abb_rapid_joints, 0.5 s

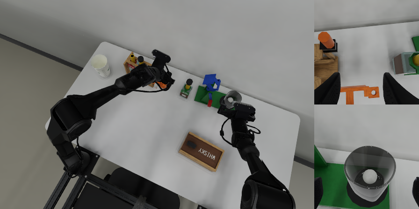R joints 7 115 -59 -8 -20 5, 508 -232 108, 84 16 -52, 18 -98 0, 99. L joints -25 111 -90 15 37 -26, 484 119 180, 59 -11 -80, -14 -99 4, 44. Camera 109 -19 869, 31 14 -94, 42 -91 0
T_ROB_R: MoveAbsJ [6.9,114.5,-58.9,-8.3,-20.2,5.2], vmax, fine, tool0;
T_ROB_R: g_MoveTo 98.8;
T_ROB_L: MoveAbsJ [-25.4,111.0,-90.0,15.4,37.0,-26.5], vmax, fine, tool0;
T_ROB_L: g_MoveTo 43.8;

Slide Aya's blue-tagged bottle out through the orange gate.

T_ROB_R: g_MoveTo 99.8;
T_ROB_L: MoveAbsJ [-14.3,105.4,-81.9,8.5,30.5,-13.3], vmax, fine, tool0;
T_ROB_L: g_MoveTo 44.0;
